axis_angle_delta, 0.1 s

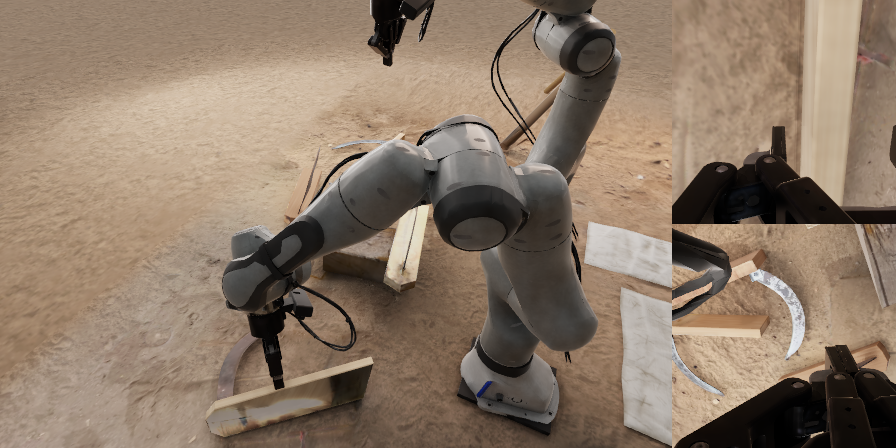R 443 -78 600, 1 -25 -97, 20 95 -24, 0. L 435 519 92, -35 38 -86, -58 64 52, 61. Camera 110 861 943, 34 -67 -66, -89 -45 -1

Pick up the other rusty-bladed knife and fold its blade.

right position: 0.0 0.0 0.0; rotation: -0.78 0.01 0.63 0.1; gripper: 0.0
left position: -0.9 1.0 -2.4; rotation: 0.14 -0.92 -0.37 0.3; gripper: 6.1
